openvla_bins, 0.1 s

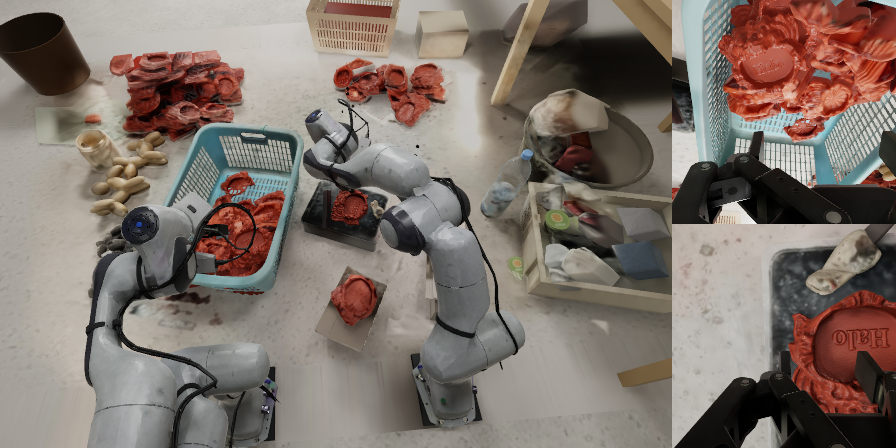R 68 -145 1360, 39 52 76, -35 85 -39, 53. L -354 25 997, 0 7 100, -100 7 -1, 88. Camera 1248, -3 -53 -85

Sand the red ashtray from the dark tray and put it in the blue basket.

129 128 128 128 128 129 154 128 128 128 128 128 128 255
